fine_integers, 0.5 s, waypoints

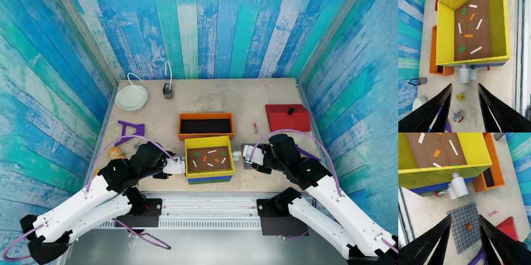R 181 -174 153, 49 44 -75, 87 -27 41, 43. L 155 144 165, 47 -47 -75, -86 -7 -50, 45. Camera -108 22 852, 49 3 -87, 1 -100 -2
18101,-17358,15254,-22316,-18925,-10990,4312,15473,14359,16505,-19948,21255,-11024,4476

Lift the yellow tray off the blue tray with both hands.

17388,-14988,17664,-18229,-22849,-11100,4418,15473,14360,16504,-19948,21255,-11023,4356
